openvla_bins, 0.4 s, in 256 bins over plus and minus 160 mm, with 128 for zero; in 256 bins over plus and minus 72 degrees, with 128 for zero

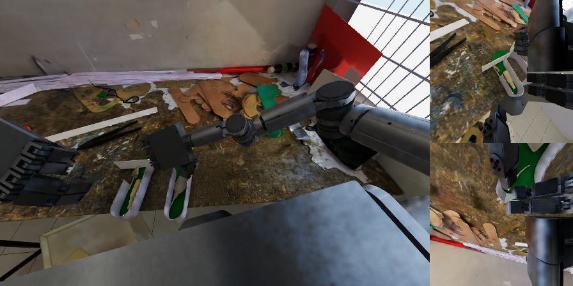R -129 40 588, 25 -12 96, 88 44 -17, 10, tips -109 -58 136, -103 -71 132, -76 -83 130, -51 -80 42, -35 -101 41. L -405 108 385, 3 35 94, 97 -25 6, 78, tips -109 43 150, -142 126 148, -119 145 148, -47 84 39, -29 104 41. Base. Head -14 52. Camera 568, 0 -61 -79

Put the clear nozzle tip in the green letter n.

124 130 126 132 123 120 14 128 128 128 128 128 128 128 128 128 128 128 128 128 128 128 128 128 128 128 128 128 117 128 128 128 128 128 128 128 128 128 128 128 128 128 128 128 128 128 128 128 128
